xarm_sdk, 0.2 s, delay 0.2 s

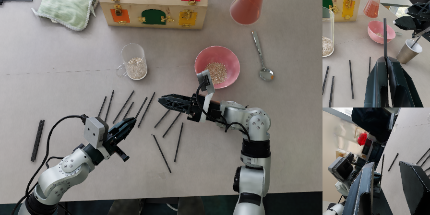R 334 7 202, 22 97 -8, 35 -16 -92, 27. L 283 85 176, 70 -67 -23, -59 -73 35, 3. Camera 158 2 860, 23 2 -97, 4 -100 -1
right.set_servo_cartesian([334.2, 6.6, 201.7, -95.1, -22.0, -11.0])
right.set_gripper_position(277)
left.set_servo_cartesian([283.2, 84.8, 176.5, 123.0, -65.4, 15.6])
left.set_gripper_position(28)

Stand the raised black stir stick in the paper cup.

right.set_servo_cartesian([329.9, 38.7, 194.4, -95.1, -21.9, -11.0])
right.set_gripper_position(288)
left.set_servo_cartesian([283.1, 85.1, 176.2, 123.0, -65.2, 15.7])
left.set_gripper_position(0)
